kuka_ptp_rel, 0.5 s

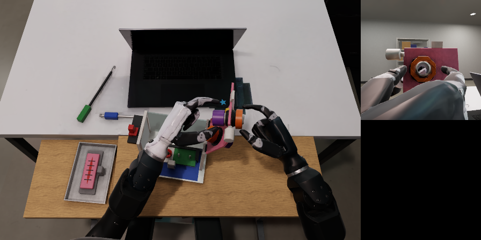R joints -26 -31 12 -13 39 13 5, 452 -133 292, 7 94 34, 100 -8 0, 55, tips 11 85 165, 12 157 178, -5 101 117, -19 108 113, -38 117 110. L joints -33 -1 -17 -4 18 0 -4, 461 -66 283, 12 -99 -1, 70 8 71, 53, tips 10 96 159, 11 168 162, 26 112 111, 34 109 111, 57 108 108. Camera 133 -19 880, 47 4 -88, 9 -100 0

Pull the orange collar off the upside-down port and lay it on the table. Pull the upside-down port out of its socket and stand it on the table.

R: PTP_REL {A1 -0.54, A2 -0.63, A3 2.20, A4 -0.10, A5 0.03, A6 -0.96, A7 -2.07}
R: GRIP(0.0)
R: SET_thumb({thumb_x -0.2, thumb_y 3.2, thumb_z -1.0})
R: SET_index({index_x -1.2, index_y -8.4, index_z 0.1})
L: PTP_REL {A1 -0.22, A2 0.32, A3 -1.35, A4 -0.24, A5 -0.40, A6 0.85, A7 1.50}
L: GRIP(0.0)
L: SET_thumb({thumb_x 0.5, thumb_y 4.0, thumb_z -0.7})
L: SET_index({index_x 0.5, index_y -10.1, index_z -0.1})
